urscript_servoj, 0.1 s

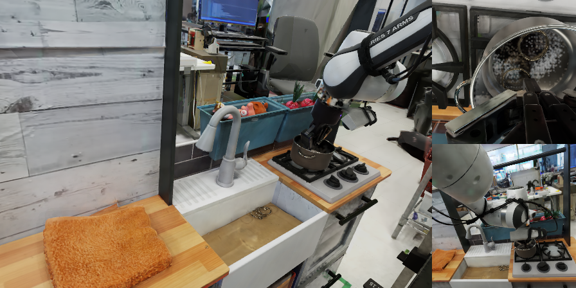R joints -33 79 15 -59 -16 145 -25, 717 -288 168, 17 2 -99, -12 99 0, 2. Camera 314 394 519, 69 -57 -44, -58 -80 13
servoj([-0.5767, 1.3806, 0.2676, -1.0274, -0.2872, 2.5369, -0.4400])
rq_move(249)

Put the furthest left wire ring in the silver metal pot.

servoj([-0.5788, 1.3831, 0.2733, -1.0228, -0.2730, 2.5304, -0.4626])
rq_move(255)
